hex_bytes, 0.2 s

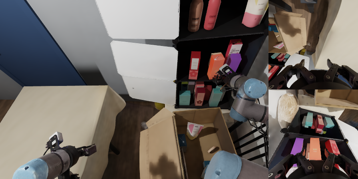R 364 815 630, -6 62 78, -100 0 -8, 78. L -362 664 212, -2 86 51, -100 1 -5, 88. Camera 1254, -16 79 59, 98 20 0

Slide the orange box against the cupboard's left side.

8227FF96C8078028061E6800800800800800800000
